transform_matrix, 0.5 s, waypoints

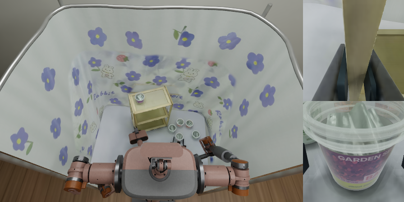R 385 -207 35, 92 -20 -34, -21 -98 0, 78. L 446 174 134, 84 27 -47, 31 -95 0, 10. Camera -133 40 1549, 52 0 -86, 2 -100 1
right matrix: 0.335 -0.214 0.918 0.385 -0.075 -0.977 -0.201 -0.207 0.939 -0.002 -0.343 0.035; gripper: 0.078
left matrix: 0.452 0.308 0.837 0.446 0.142 -0.951 0.274 0.174 0.881 -0.005 -0.473 0.134; gripper: 0.010

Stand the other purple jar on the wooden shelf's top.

right matrix: 0.334 -0.214 0.918 0.406 -0.076 -0.977 -0.200 -0.211 0.939 -0.003 -0.343 0.027; gripper: 0.049
left gripper: 0.004
